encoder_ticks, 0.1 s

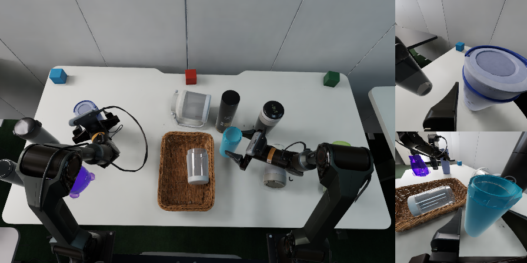R joints -5 119 -36 -70 -64 8, 345 -149 98, 45 82 -36, 88 -48 0, 84. L joints -10 112 -38 -53 -52 16, 416 374 120, 75 49 -44, 55 -84 -1, 95. Camera 5 1 923, 42 -2 -91, 1 -100 2
1996,3400,1636,1246,1315,2144,84,1933,3325,1617,1449,1459,2232,95

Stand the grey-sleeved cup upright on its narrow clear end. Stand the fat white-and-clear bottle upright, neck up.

1972,3387,1645,1223,1304,2147,87,1920,3302,1627,1429,1455,2244,98
